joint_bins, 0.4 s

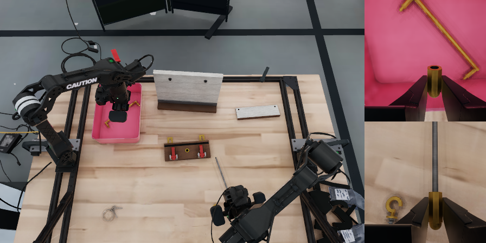R joints 41 119 84 -68 26 118, -165 -159 58, 46 14 -88, 29 -96 0, 13. L joints 40 96 69 -66 -1 -138, 184 240 103, -1 5 -100, 100 -5 -1, 13. Camera -305 10 1041, 41 0 -91, 0 -100 -1

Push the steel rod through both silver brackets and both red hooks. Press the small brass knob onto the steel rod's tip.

125 102 95 149 133 97 0 113 126 129 128 128 172 0
